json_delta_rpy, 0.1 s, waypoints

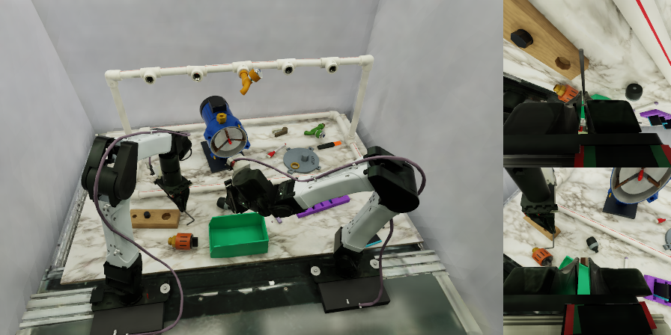R 205 3 151, 77 47 -43, 51 -86 -4, 15. L 256 168 74, -9 6 -99, 61 -78 -11, 5. Camera -425 22 886, 71 -9 -70, -12 -99 0

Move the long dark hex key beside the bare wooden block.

{"right": {"position": {"x": -52.1, "y": -13.6, "z": -25.0}, "rotation": {"roll": -5.4, "pitch": 4.5, "yaw": 0.5}, "grip": 0.00}, "left": {"position": {"x": 24.8, "y": -43.4, "z": -20.0}, "rotation": {"roll": -3.7, "pitch": -5.2, "yaw": -1.5}, "grip": 0.00}}
